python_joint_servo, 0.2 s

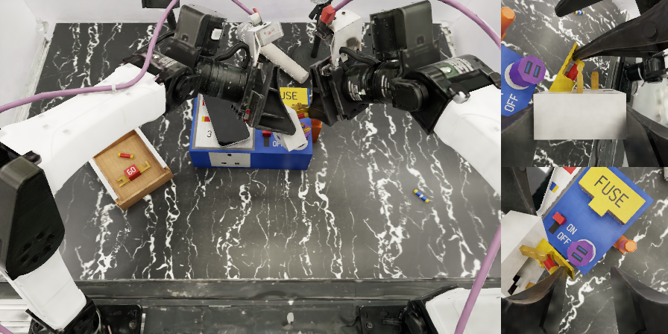R joints 19 87 77 -35 -18 -8, 358 -125 211, 51 52 -68, 63 -77 -11, 44. L joints -31 109 88 -19 54 -12, 326 -55 209, -4 -93 -37, -71 -24 67, 72. Camera -2 1 717, 42 0 -91, 0 -100 0
right.servo_j([0.340, 1.521, 1.340, -0.617, -0.322, -0.147])
right.gripper.move(0.044)
left.servo_j([-0.541, 1.911, 1.544, -0.334, 0.949, -0.209])
left.gripper.move(0.072)

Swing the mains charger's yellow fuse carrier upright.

right.servo_j([0.333, 1.582, 1.349, -0.561, -0.291, -0.162])
left.servo_j([-0.546, 1.906, 1.537, -0.326, 0.970, -0.214])
left.gripper.move(0.031)
